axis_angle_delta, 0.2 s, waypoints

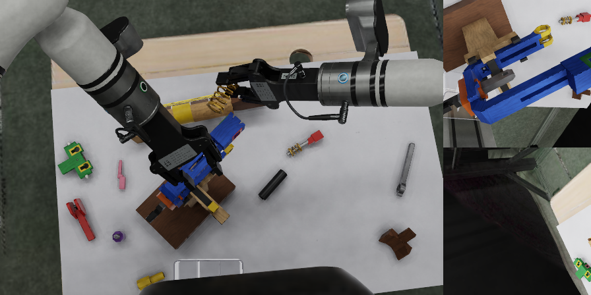R 369 -23 334, 24 86 -45, -34 -36 -87, 26. L 245 32 340, -49 -44 -75, 33 -89 30, 38. Camera 147 14 1018, 19 -2 -98, -11 -99 0

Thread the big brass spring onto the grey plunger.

right position: -2.6 -1.4 0.8; rotation: 0.52 -0.78 -0.36 2.6; gripper: 0.0
left position: 0.0 0.0 0.0; rotation: 0.96 0.04 0.26 0.2; gripper: 3.8
